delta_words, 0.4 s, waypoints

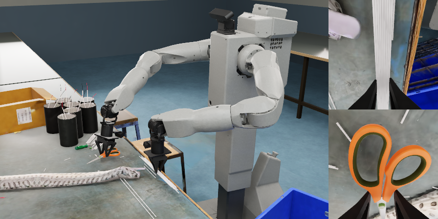R -289 829 1653, -13 98 -18, 78 -1 -63, 34. L -28 821 1476, 1 100 1, 88 -1 47, 17. Base. Camera 878, 0 34 94, 100 0 0

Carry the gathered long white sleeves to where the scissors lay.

R left 3 up 19 away 34 tipnear 1 cw 14 tipleft 1 close 34 L left 20 up 24 away 12 cw 14 close 4 B500500500
